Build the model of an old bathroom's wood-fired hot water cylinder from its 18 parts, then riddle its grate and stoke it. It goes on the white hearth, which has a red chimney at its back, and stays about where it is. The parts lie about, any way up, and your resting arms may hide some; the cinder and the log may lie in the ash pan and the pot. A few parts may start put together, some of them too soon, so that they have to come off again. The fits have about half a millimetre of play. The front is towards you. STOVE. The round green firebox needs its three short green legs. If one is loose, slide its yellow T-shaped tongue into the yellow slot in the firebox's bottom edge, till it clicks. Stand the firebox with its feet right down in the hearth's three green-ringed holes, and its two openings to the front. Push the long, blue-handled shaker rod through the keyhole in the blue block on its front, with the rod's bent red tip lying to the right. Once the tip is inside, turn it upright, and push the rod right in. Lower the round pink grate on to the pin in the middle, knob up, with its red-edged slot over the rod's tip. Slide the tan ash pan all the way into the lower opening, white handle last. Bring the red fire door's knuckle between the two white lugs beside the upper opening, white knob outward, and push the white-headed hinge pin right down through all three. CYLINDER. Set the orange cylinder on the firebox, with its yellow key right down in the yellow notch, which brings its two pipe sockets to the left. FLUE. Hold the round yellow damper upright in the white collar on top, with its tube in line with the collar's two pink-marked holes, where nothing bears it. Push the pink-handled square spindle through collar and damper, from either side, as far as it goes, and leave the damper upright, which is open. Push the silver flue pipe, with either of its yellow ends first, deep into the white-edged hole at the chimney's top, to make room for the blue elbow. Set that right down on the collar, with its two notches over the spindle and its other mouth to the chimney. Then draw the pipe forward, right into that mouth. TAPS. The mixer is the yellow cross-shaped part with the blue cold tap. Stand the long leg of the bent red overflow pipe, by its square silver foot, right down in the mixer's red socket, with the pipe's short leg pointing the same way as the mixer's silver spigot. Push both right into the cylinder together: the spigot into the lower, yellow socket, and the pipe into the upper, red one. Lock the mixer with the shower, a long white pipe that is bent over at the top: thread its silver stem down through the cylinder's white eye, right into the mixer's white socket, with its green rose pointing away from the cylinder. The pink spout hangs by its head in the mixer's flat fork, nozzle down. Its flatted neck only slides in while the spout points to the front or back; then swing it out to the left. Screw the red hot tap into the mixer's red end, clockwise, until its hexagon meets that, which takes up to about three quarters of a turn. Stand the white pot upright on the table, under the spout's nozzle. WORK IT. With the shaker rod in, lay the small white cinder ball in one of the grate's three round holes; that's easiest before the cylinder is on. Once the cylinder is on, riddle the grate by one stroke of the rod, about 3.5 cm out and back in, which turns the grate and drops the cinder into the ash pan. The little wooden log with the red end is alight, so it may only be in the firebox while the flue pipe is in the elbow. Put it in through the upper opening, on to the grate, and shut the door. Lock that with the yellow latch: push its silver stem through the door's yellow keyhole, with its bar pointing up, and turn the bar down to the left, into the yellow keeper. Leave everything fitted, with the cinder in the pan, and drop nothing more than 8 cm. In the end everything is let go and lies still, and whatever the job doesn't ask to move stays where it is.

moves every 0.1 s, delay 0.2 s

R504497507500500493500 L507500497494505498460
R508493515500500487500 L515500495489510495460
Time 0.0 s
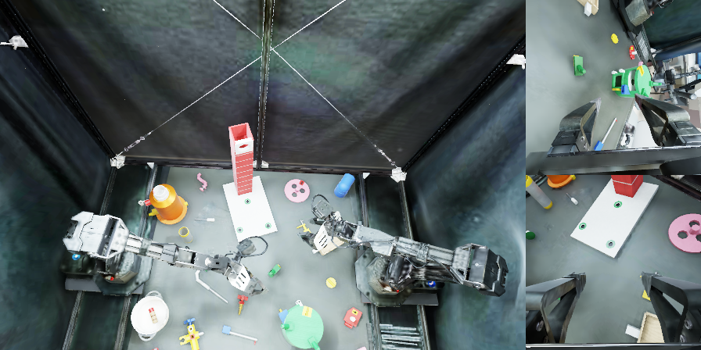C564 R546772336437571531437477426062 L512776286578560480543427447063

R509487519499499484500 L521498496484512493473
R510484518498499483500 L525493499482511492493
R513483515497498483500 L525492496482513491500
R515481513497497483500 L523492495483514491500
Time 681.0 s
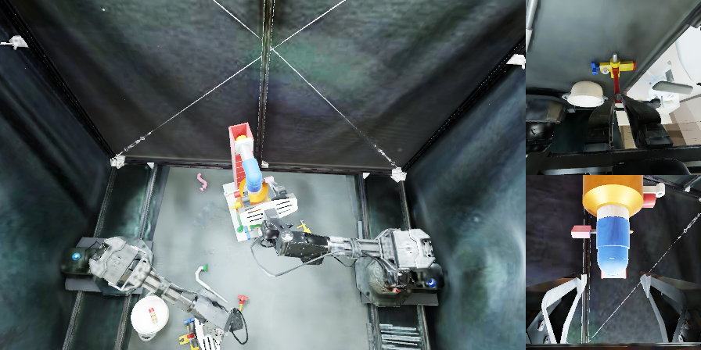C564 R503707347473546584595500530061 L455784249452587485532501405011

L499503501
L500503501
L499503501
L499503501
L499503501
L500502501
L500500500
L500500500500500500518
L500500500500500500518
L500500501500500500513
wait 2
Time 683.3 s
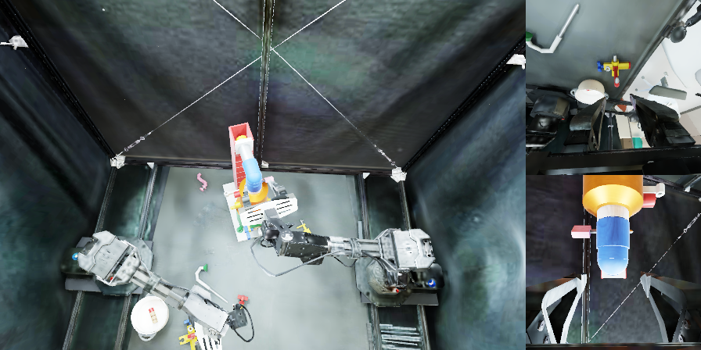C564 R503707347473546584595500530061 L460770251468594490533501406044

L486510496508501477500
L484517495507502477500
L482522495507502477500
L481527495508502477500
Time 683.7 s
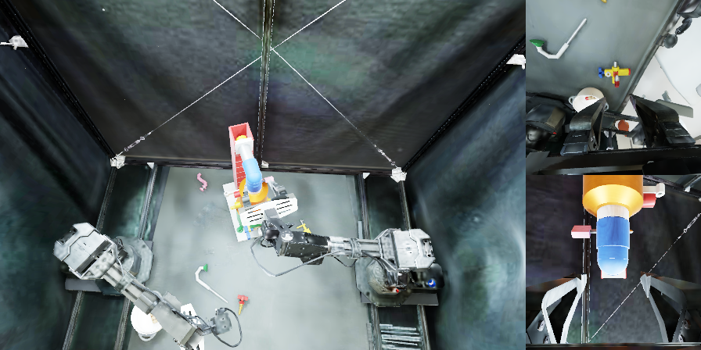C564 R503707347473546584595500530061 L456772250494600499534501406044

L481531494508503477500
L488520496505503485500
L490520497505504487500
L492522500505502487500
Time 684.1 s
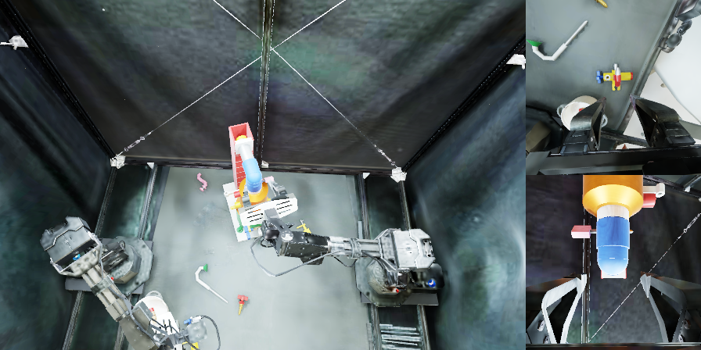C564 R503707347473546584595500530061 L449781247519598506533499406044

L490524498506503487500
L492518498505503492500
L494517499505503493500
L496516501504501492500
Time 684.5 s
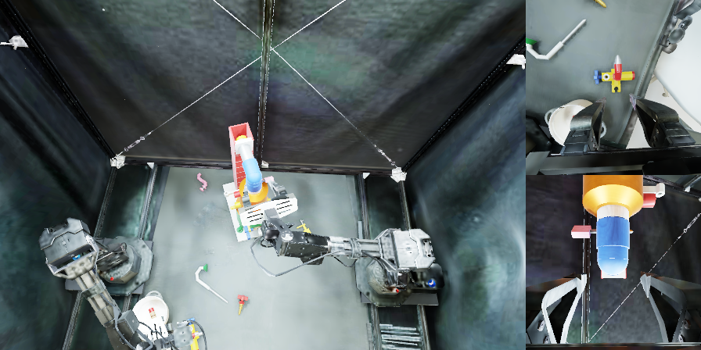C564 R503707347473546584595500530061 L446788246533594510533498406044

L495515501504502493500
L496513500504503494500
L496511500504502495500
L496511501504502495500
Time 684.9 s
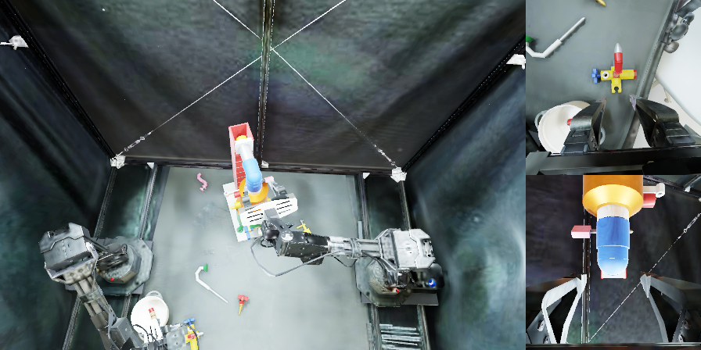C564 R503707347473546584595500530061 L444792246541590512533498406044

L496511501504502495500
L497508501503502497500
L499504501503502498500
L501501500501501499500
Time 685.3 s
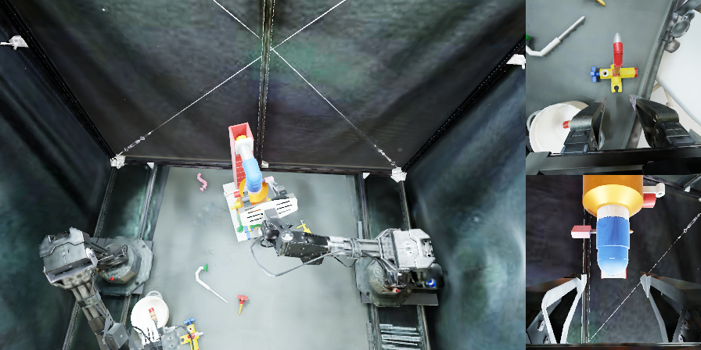C564 R503707347473546584595500530061 L443795245546588514532498405044

hold
L500502501
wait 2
L500502501
hold
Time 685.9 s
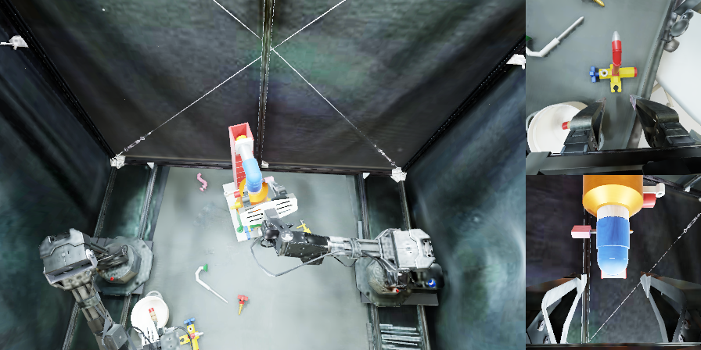C564 R503707347473546584595500530061 L443795245547587514532498405044

hold
hold
L503510504
L506516506501499500500
L507516507
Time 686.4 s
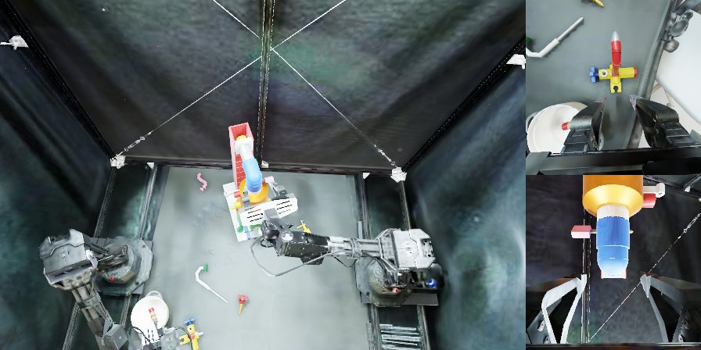C564 R503707347473546584595500530061 L443796245547587514531498405044

L509514508
L509513508
L508512506501499500500
L507509505
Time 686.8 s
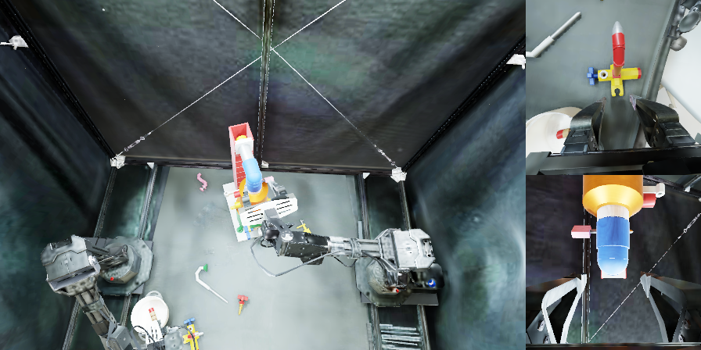C564 R503707347473546584595500530061 L444801246547587514531499405044

L506507505
L506506505
L506507506
L505504503
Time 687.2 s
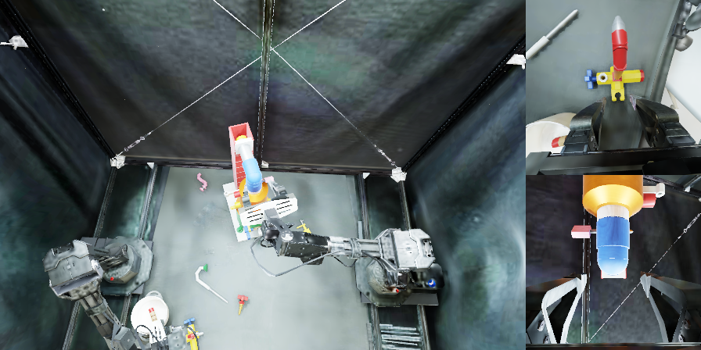C564 R503707347473546584595500530061 L446804247548587514530499405044

L504500501500499500500
L504499502
L504498501
L503498501
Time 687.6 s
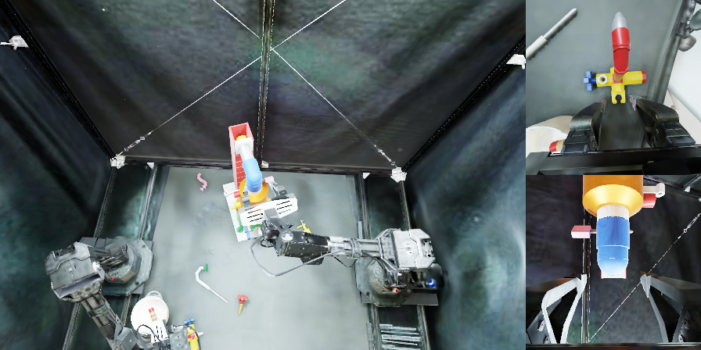C564 R503707347473546584595500530061 L447805247548587515530499405044

L504498501
L504498501
L503498501
L503499501
L504498501
L504498500
L504498501
L503499501
L504499502
L504498501
L504498501
L505497500499499499500
L506495498
L507495499498499499500
L509494499
L507496500499499499460
L504497501499499499460
L503497501499499499472
L503497500499499500478
L503497501499499500478
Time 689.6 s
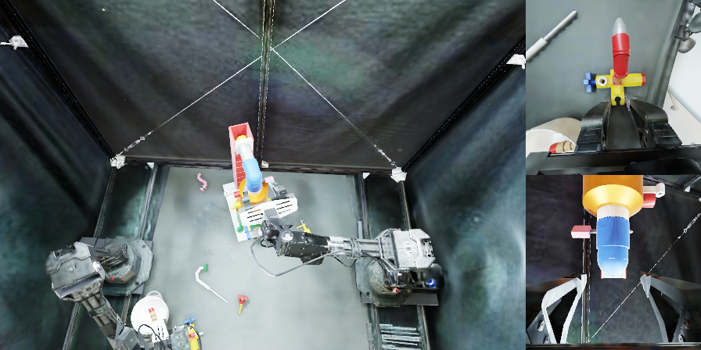C564 R503707347473546584595500530061 L448805247548587514531499405024

L502497501499499500478
L503497500
L503497501
L503497500
L503497501
L503497501
L503498500
L503498501
L503497501
L503497501
L502482499
L500468498499500500490
L505465510500500502490
L510469522500499504490
L512478524500498504490
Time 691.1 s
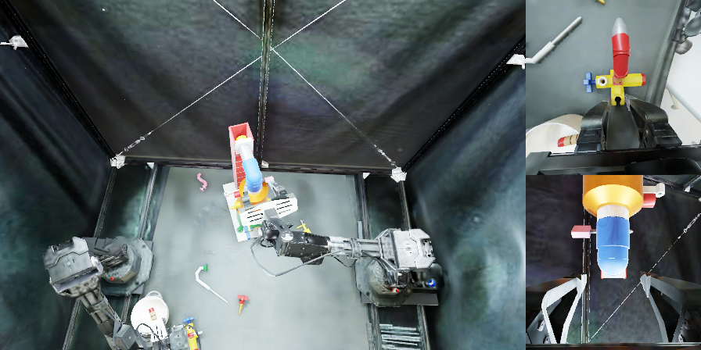C564 R503707347473546584595500530061 L447800248547587515530501405024

L514482529499498504490
L514484533499499506490
L516483538498499506490
L511488527498498504490
